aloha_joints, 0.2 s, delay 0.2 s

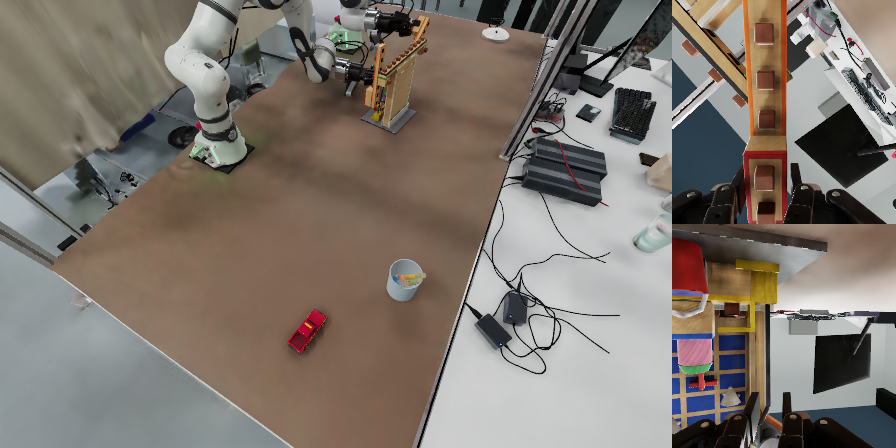R joints 76 46 -2 -104 -112 107 -28, 407 91 127, 98 21 -6, -21 98 -3, 24. L joints -41 2 -16 -154 124 98 -30, 463 228 296, 100 0 9, 7 63 -78, 37. Camera 850 -1135 850, -29 50 -82, 87 49 -1
[-0.718, 0.028, -0.274, -2.691, 2.167, 1.709, -0.531, 0.42, 1.330, 0.806, -0.043, -1.821, -1.947, 1.866, -0.488, 0.27]

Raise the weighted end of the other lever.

[-0.718, 0.029, -0.276, -2.691, 2.171, 1.703, -0.531, 0.42, 1.343, 0.800, -0.045, -1.830, -1.922, 1.851, -0.470, 0.27]
